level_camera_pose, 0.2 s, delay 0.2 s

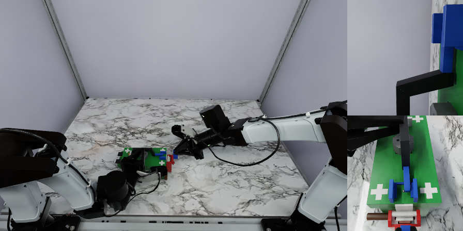R 20 512 397, -84 54 -2, 0 5 100, 7. L -111 504 387, 23 1 97, -1 100 0, 9. Camera 643, 1 65 76, 100 -1 0
R505628349416554498500505600007 L472626347523501597499600500009

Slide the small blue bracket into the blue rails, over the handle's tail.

R502626350414551499499501600000 L472626346524500597501600499000
